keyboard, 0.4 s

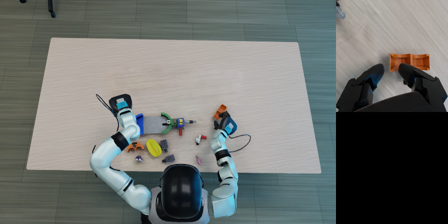R 274 1140 318, -24 82 51, 57 -31 76, 24, tips -11 66 126, -10 97 124, -47 42 56. L -165 939 300, -1 100 1, -15 -1 99, 0, tips 8 78 122, 8 84 125, 46 40 54. Camera 1200, 1 95 30, 100 -1 0

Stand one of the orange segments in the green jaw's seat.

R> a1 f1 s1 z6
